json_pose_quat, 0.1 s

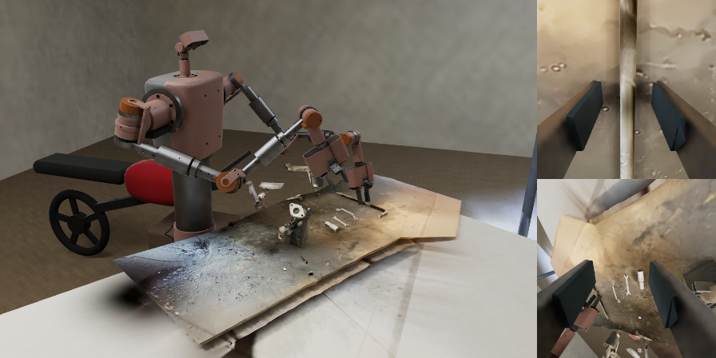R 624 -68 260, 36 29 -89, -68 -57 -46, 47. L 652 384 20, 22 -12 -97, -49 -87 0, 42. Camera 941 -1679 865, -32 88 -34, 94 34 0
{"right": {"position": [0.624, -0.068, 0.260], "rotation": [0.212, -0.879, 0.414, -0.102], "gripper": 0.047}, "left": {"position": [0.652, 0.384, 0.020], "rotation": [0.030, 0.959, -0.254, 0.122], "gripper": 0.042}}

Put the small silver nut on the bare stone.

{"right": {"position": [0.623, -0.070, 0.257], "rotation": [0.209, -0.880, 0.414, -0.101], "gripper": 0.046}, "left": {"position": [0.651, 0.383, 0.031], "rotation": [0.031, 0.959, -0.254, 0.118]}}
